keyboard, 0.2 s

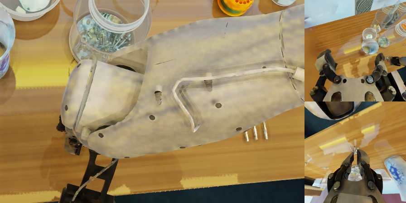R 89 811 132, -1 100 0, -97 -1 23, 9. L -153 629 213, 20 57 80, 97 -2 -22, 120. Camera 847, 22 95 22, 97 -22 0

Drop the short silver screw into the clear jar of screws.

R> f10 s5 q1 x1
